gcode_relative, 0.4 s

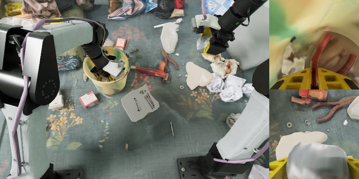R 400 -296 187, 6 20 -98, 99 -13 3, 61. L 376 57 24, -22 -37 -90, -79 61 -6, 8. Camera 48 18 552, 45 -9 -89, -9 -99 6

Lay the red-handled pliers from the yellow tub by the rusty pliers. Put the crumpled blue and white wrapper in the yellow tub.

T1 G91 G1 X0.0 Y0.0 Z0.0 A0.0 B0.0 C0.0 S57.2
T2 G91 G1 X-0.2 Y0.5 Z15.0 A0.0 B0.0 C0.0 S0.0
